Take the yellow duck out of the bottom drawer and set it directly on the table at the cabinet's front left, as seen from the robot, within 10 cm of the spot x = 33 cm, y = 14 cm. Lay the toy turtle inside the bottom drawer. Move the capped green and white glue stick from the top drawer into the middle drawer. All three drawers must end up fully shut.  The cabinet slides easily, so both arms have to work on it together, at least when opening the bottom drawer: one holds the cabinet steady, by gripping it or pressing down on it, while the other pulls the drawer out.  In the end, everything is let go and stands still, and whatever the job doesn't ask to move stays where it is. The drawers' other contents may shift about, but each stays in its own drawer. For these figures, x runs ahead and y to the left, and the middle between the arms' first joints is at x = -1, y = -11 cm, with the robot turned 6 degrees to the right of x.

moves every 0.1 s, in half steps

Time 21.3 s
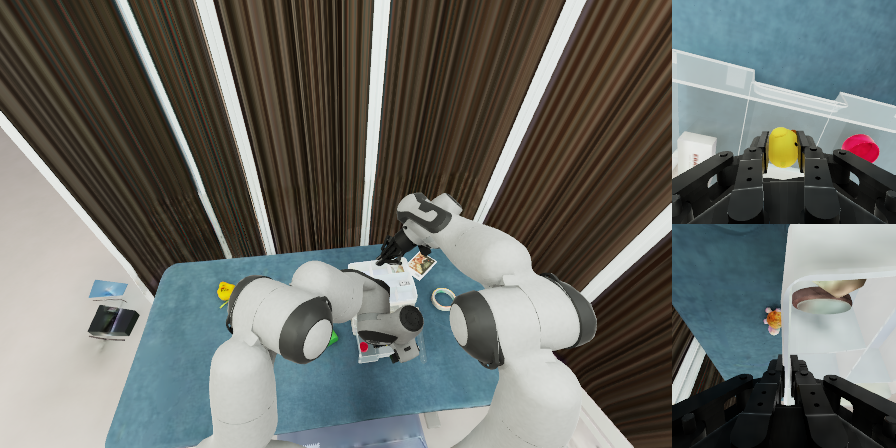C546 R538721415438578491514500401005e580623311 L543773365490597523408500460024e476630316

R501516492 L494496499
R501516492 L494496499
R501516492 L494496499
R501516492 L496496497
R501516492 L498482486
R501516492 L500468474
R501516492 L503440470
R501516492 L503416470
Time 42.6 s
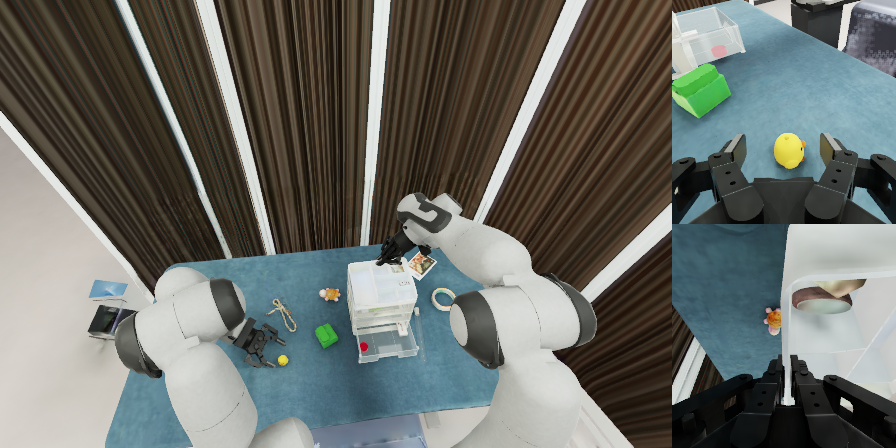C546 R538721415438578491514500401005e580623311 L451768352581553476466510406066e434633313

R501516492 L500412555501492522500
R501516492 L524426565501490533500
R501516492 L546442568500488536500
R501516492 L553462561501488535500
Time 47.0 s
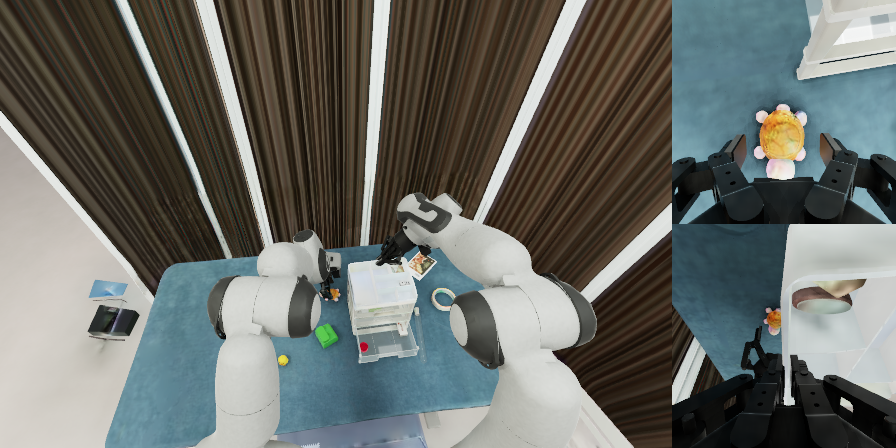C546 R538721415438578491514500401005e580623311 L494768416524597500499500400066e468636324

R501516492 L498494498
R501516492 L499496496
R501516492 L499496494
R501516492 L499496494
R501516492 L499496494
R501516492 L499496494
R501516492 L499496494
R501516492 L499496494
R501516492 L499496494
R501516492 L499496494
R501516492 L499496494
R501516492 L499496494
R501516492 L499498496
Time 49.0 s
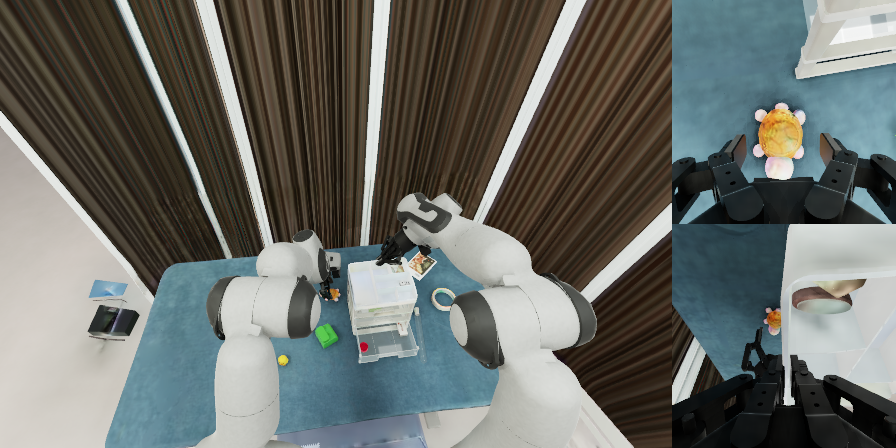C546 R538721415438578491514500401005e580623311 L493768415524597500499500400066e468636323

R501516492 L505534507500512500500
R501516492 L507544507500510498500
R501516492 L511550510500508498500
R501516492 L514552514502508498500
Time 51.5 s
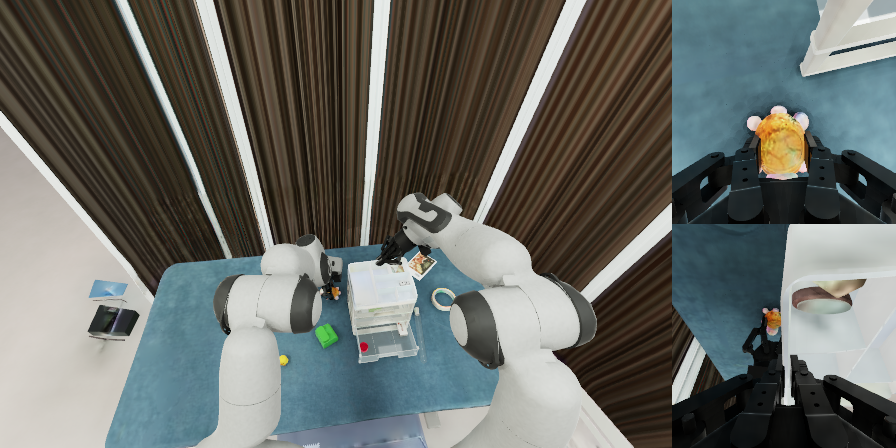C546 R538721415438578491514500401005e580623311 L495775417524597499493501400034e468640327

R501516492 L472384496
R501516492 L463362490
R501516492 L466392485
R501516492 L471434479
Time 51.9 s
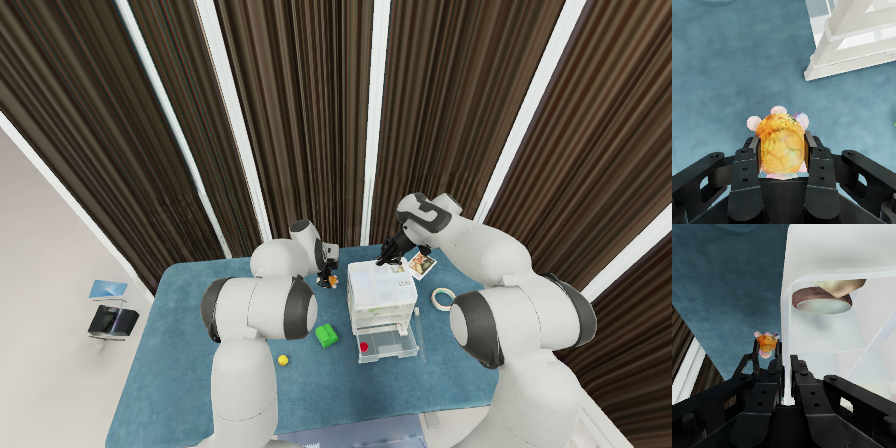C546 R538721415438578491514500401005e580623311 L492758420526597501493503400034e466633321

R501516492 L480476475493500503490
R501516492 L486502474493500503490
R501516492 L488510476493500505490
R501516492 L487506480495500503490
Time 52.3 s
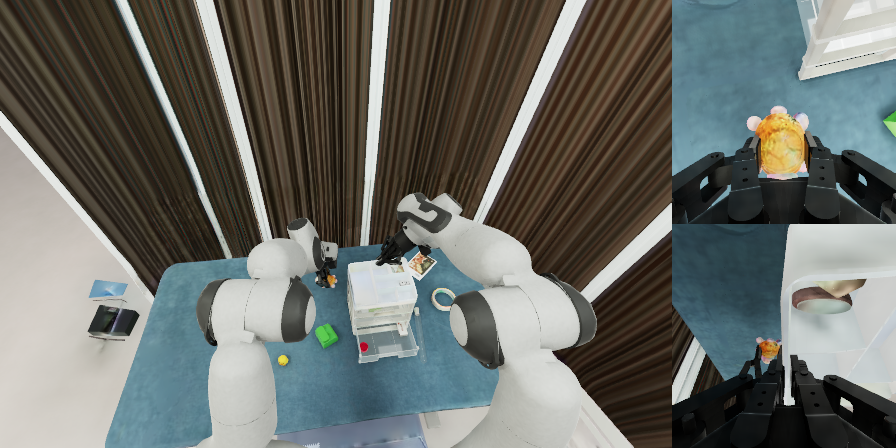C546 R538721415438578491514500401005e580623311 L491757418526597500493502400034e466632319

R501516492 L488502486
R501516492 L489496492
R501516492 L492494497
R501516492 L496492497
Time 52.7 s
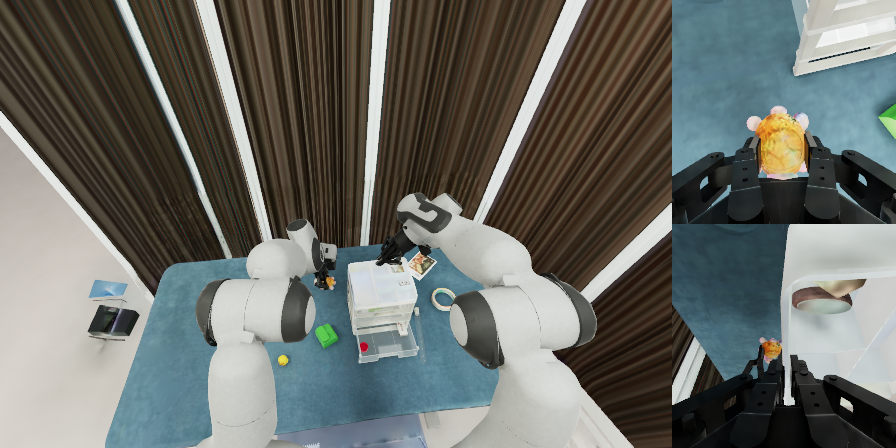C546 R538721415438578491514500401005e580623311 L490757417525597499493501400034e466631319

R501516492 L498494500
R501516492
R501516492
R501516492
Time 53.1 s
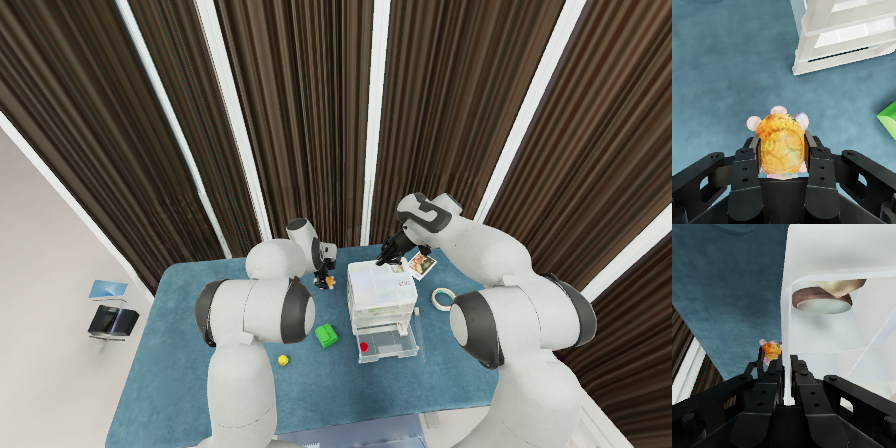C546 R538721415438578491514500401005e580623311 L490756417524597499493501400034e466631318

R501516492
R501516492
R501516492
R501516492
R501516492 L500496472499502504490
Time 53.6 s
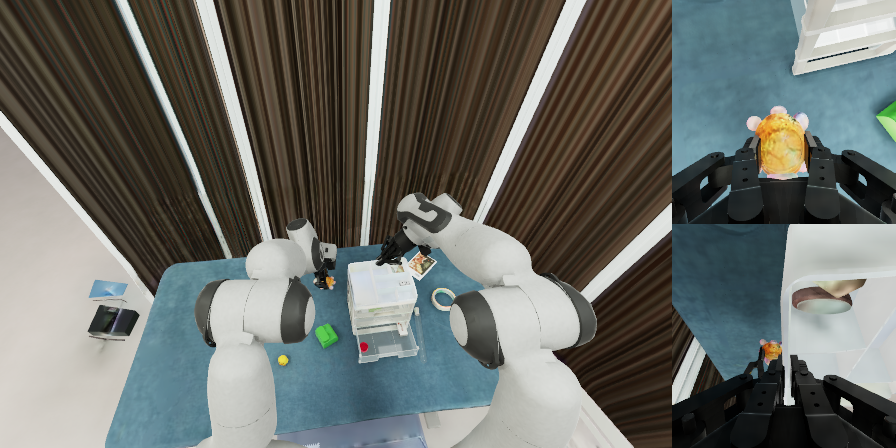C546 R538721415438578491514500401005e580623311 L490756416524597499493500400034e466630318

R501516492 L499490443501506508490
R501516492 L499482417502508510490
R501516492 L503480430503506509490
R501516492 L504476424507506509490
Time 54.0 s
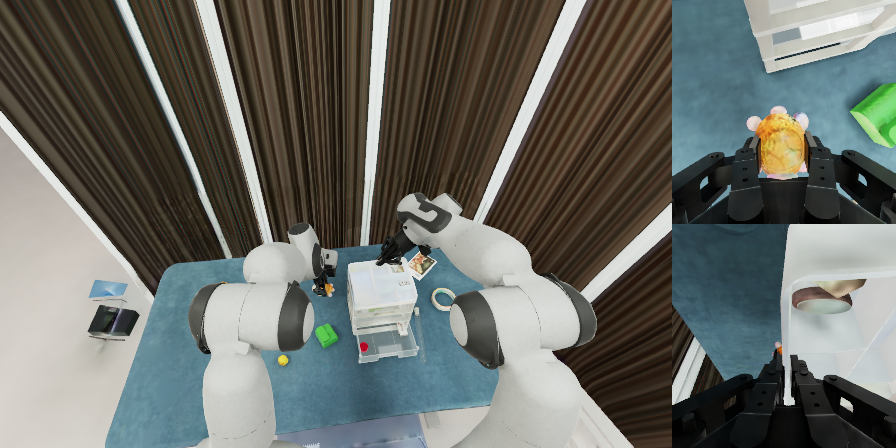C546 R538721415438578491514500401005e580623311 L489755407520598496490498401034e466626312

R501516492 L502476419507508509490
R501516492 L500478409508510511490
R501516492 L501482429507506509490
R501516492 L503482426509508509490
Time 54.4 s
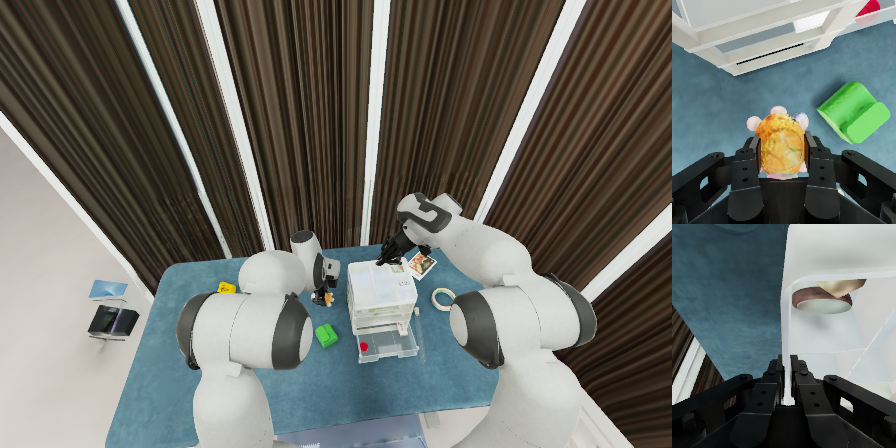C546 R538721415438578491514500401005e580623311 L489753395515599496485498401034e466621304

R501516492 L506482422509508509490
R501516492 L510482412508510511490
R501516492 L509484431509508509490
R501516492 L515486429508512511490
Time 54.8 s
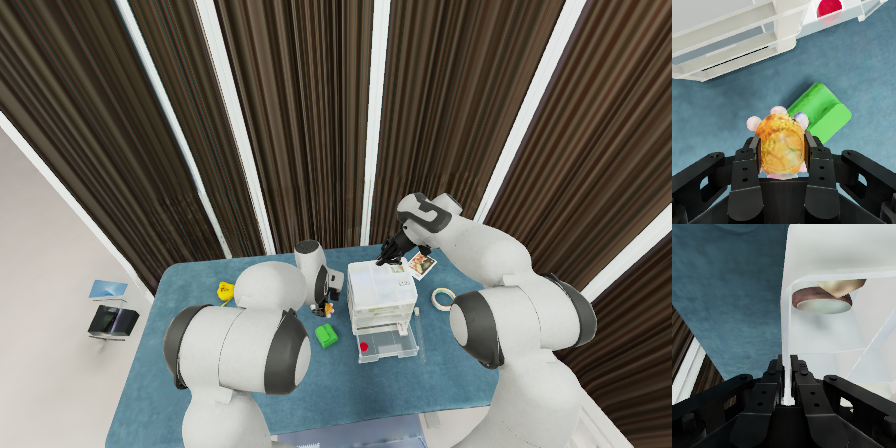C546 R538721415438578491514500401005e580623311 L489751384509599496481498402034e467617294

R501516492 L520488426510516512490
R501516492 L523490415510518514490
R501516492 L522490435509514509490
R501516492 L525490431509514509490
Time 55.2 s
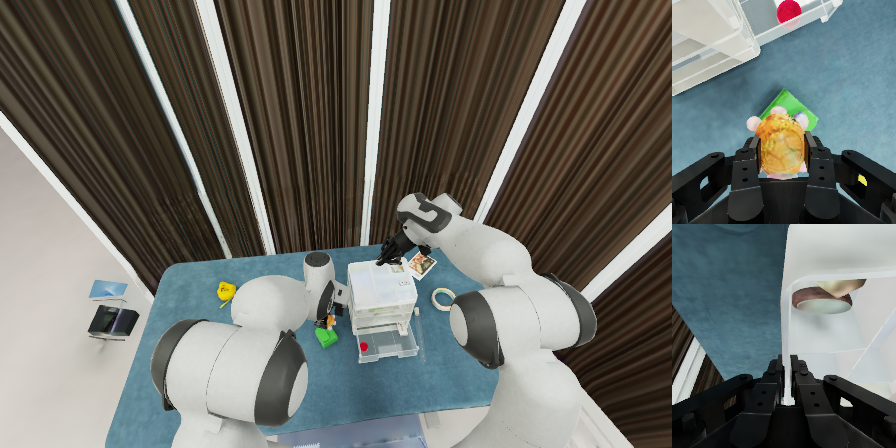C546 R538721415438578491514500401005e580623311 L491750372502600497473498404034e467614286

R501516492 L525490429510516512490
R501516492 L531492420510520514490
R501516492 L528494438509516509490
R501516492 L536492437509518509490
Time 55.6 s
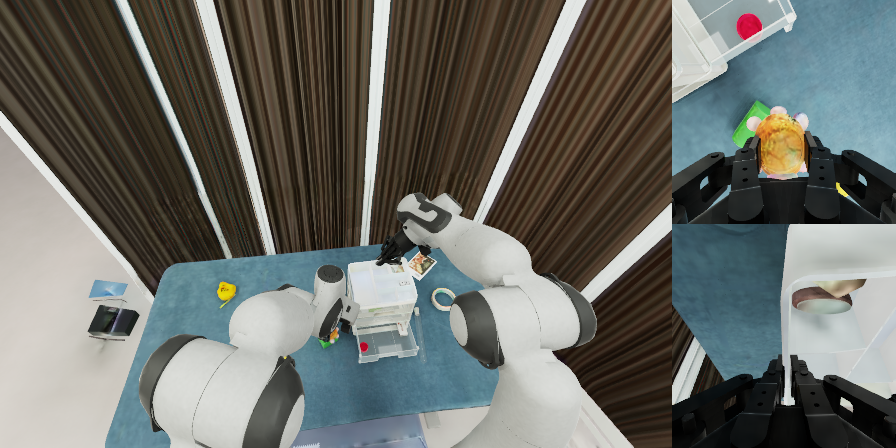C546 R538721415438578491514500401005e580623311 L494750361495600498464497407034e467612278

R501516492 L542492436510520514490
R501516492 L549494431510524516490
R501516492 L570496438508526511490
R501516492 L587498451509530505490
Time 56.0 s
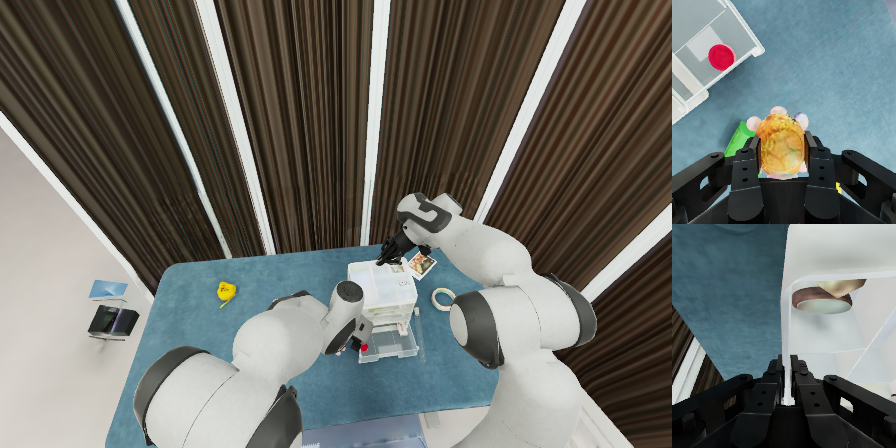C546 R538721415438578491514500401005e580623311 L501750351487599503454496411034e468612271

R501516492 L580498468508526501490
R501516492 L586500491507524497490
R501516492 L592502510505524493490
R501516492 L590504522505520493490
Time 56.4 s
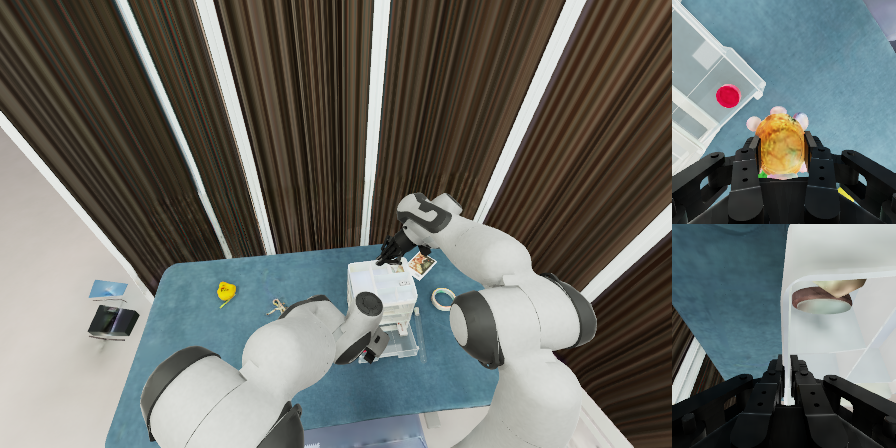C546 R538721415438578491514500401005e580623311 L512749348487599507443498418034e469612270

R501516492 L600508534504522490490
R501516492 L609514543502522490490
R501516492 L605518543500520490490
R501516492 L608522545500520490490
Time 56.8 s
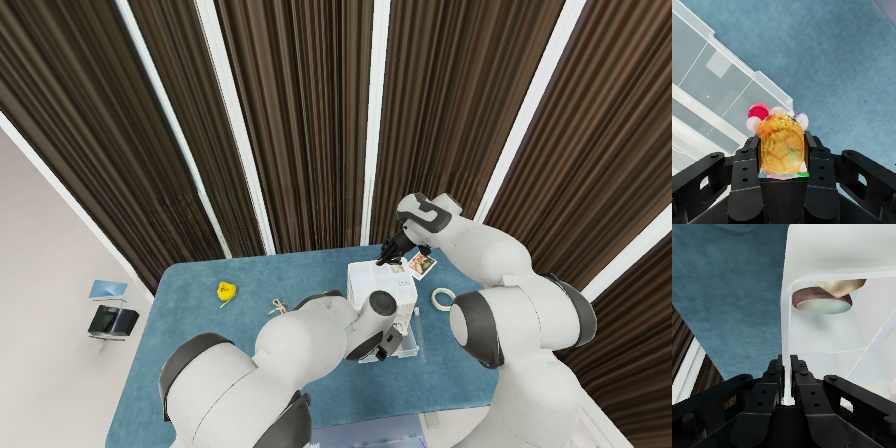C546 R538721415438578491514500401005e580623311 L523749352490599511436502423034e472612275

R501516492 L612524548500522490490
R501516492 L606524545500520490490
R501516492 L610526546500522490490
R501516492 L614528548500522490490
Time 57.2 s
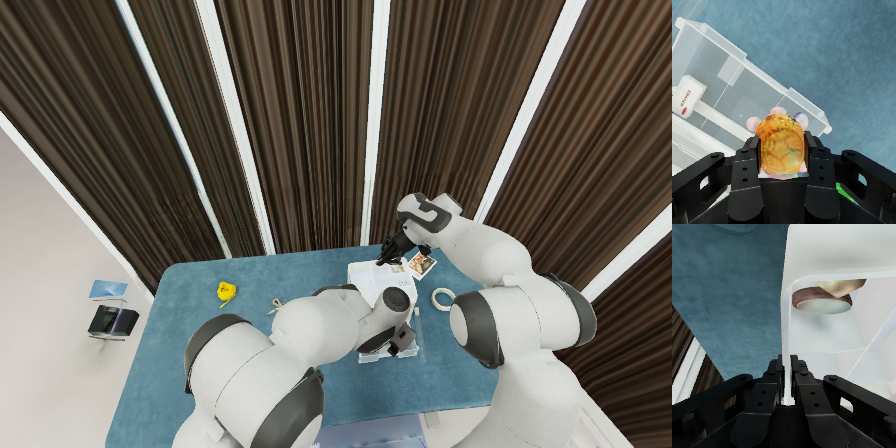C546 R538721415438578491514500401005e580623311 L534750357494599513429505430034e475614283

R501516492 L600528544499520492490
R501516492 L576540542507514495490
R501516492 L554552541515510496490
R501516492 L538560532513504496490
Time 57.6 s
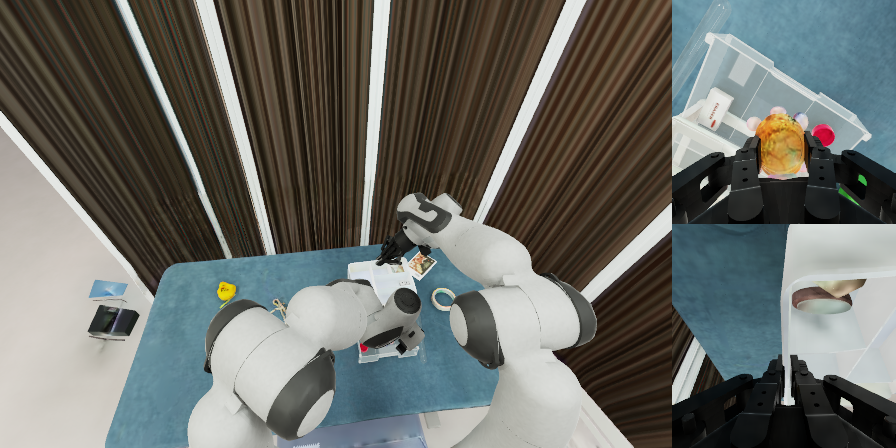C546 R538721415438578491514500401005e580623311 L542753362495598519424508435034e479617291

R501516492 L531562525507502495490
R501516492 L527560520
R501516492 L527558520
R501516492 L527544518
